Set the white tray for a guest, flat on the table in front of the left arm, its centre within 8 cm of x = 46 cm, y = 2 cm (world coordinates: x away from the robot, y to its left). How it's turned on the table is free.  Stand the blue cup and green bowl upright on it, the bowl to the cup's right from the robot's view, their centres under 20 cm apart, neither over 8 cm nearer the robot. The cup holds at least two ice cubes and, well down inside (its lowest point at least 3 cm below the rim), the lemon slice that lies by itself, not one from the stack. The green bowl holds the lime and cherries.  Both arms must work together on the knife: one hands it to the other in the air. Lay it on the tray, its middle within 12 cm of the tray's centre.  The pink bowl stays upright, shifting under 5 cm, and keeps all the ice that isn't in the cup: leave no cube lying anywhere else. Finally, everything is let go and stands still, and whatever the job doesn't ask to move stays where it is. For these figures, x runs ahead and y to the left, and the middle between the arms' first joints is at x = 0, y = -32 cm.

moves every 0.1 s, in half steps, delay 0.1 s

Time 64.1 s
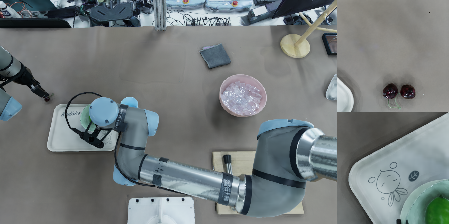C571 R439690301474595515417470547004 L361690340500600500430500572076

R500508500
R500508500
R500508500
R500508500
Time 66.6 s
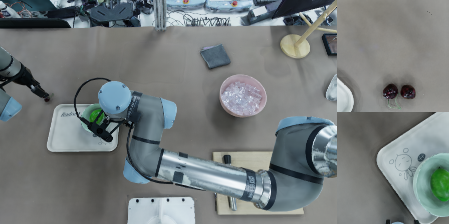C571 R455674302479597513421476556033 L361690340500600500430500572076

R508498504
R506500504
R504500502
hold
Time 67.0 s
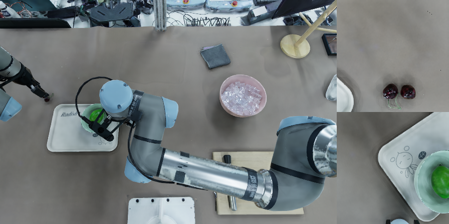C571 R456674303480597513421476556033 L361690340500600500430500572076

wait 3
R531506518498502498500
R621516558495510490500
R751522611487522479500
R735520602489520479500
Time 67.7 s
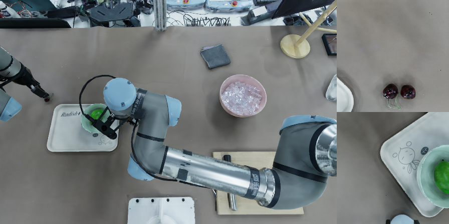C571 R462675305482598512421478558033 L361690340500600500430500572076

R688512580491516484500
R772504592485526479500
R717500569489520483500
R836484586481534479500
